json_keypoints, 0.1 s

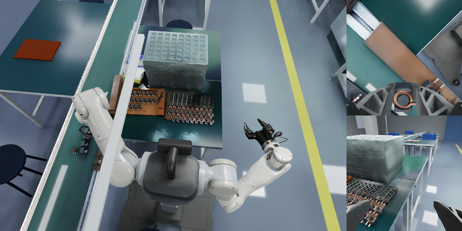R 355 -410 259, 90 35 -26, 36 -93 -1, 82. L 286 483 76, -1 1 -100, -71 -70 0, 21. Camera -195 -9 1243, 49 3 -87, 9 -100 2
{"right": {"points": [247.2, -452.3, 290.6, 336.4, -362.4, 259.4, 373.6, -457.7, 258.6]}, "left": {"points": [286.7, 481.9, 196.0, 271.0, 468.7, 76.0, 300.1, 497.2, 76.0]}}

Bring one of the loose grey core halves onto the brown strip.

{"left": {"points": [309.5, 464.1, 190.0, 300.8, 453.7, 69.9, 320.7, 475.3, 70.2]}}
